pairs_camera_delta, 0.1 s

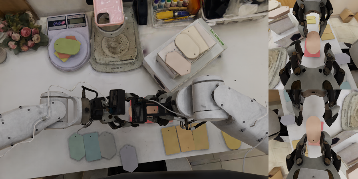R 48 65 786, -54 18 83, -5 -98 18, 46. L 4 67 786, 93 3 37, 4 98 -17, 74. Camera 903, 0 -18 -98

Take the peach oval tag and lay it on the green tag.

R: position x=+2 y=-1 z=+0 rotation rx=+0.3 ry=+0.4 rz=-0.2 grip=-46 | L: position x=+3 y=+0 z=+3 rotation rx=-0.1 ry=+0.0 rz=-0.1 grip=-41
